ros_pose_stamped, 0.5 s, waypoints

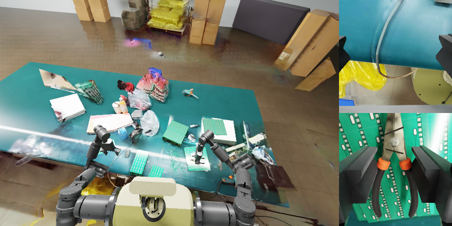R 412 -287 45, -1 -4 -100, 100 -1 -1, 33. L 389 416 123, -8 0 -100, 2 -100 0, 78. Camera -65 -49 1236, 64 1 -77, 5 -100 2
right_pose: {position: {x: 0.4115, y: -0.2868, z: 0.0446}, orientation: {x: 0.712, y: 0.702, z: -0.017, w: 0.012}}
right_gripper: {position: 0.0325}
left_pose: {position: {x: 0.3885, y: 0.4156, z: 0.1226}, orientation: {x: -0.999, y: -0.008, z: 0.038, w: 0.000}}
left_gripper: {position: 0.0776}

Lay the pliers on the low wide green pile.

right_pose: {position: {x: 0.4175, y: -0.2945, z: 0.0469}, orientation: {x: 0.714, y: 0.700, z: -0.017, w: 0.008}}
right_gripper: {position: 0.0000}
left_pose: {position: {x: 0.3886, y: 0.4154, z: 0.1227}, orientation: {x: -0.999, y: -0.008, z: 0.038, w: 0.000}}
